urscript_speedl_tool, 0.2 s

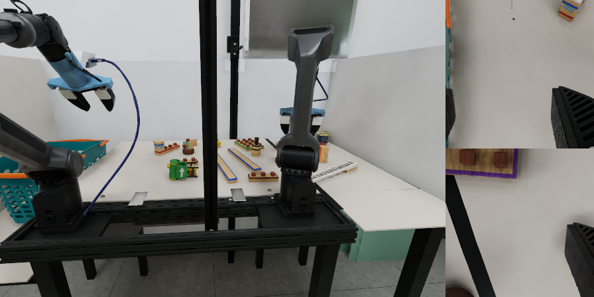R 316 213 881, 7 95 31, 98 0 -22, 79. L -387 83 681, 1 75 66, 100 -1 -1, 59. Camera 318, 0 31 95, 100 0 0

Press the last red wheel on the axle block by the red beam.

speedl(in_tool([0.102, 0.081, 0.050, -0.02, 0.03, 0.15]), a=5) # right
rq_move(42) # right
speedl(in_tool([0.000, 0.000, 0.000, 0.00, 0.00, 0.00]), a=5) # left
rq_move(94) # left
